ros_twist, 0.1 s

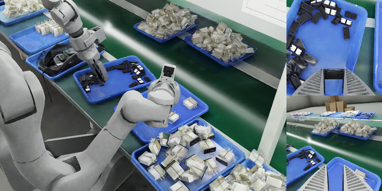R 539 -152 201, 68 60 -43, 61 -78 -13, 32. L 459 163 93, 31 -9 -95, 7 -99 12, 40. Camera -121 -813 910, 49 59 -64, 77 -64 -1

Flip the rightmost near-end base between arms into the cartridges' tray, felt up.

right_twist: {linear: {x: -0.031, y: 0.030, z: 0.065}, angular: {x: 0.29, y: -0.15, z: 0.16}}
right_gripper: {position: 0.031}
left_twist: {linear: {x: -0.013, y: -0.065, z: 0.086}, angular: {x: -0.57, y: 0.07, z: -0.03}}
left_gripper: {position: 0.035}
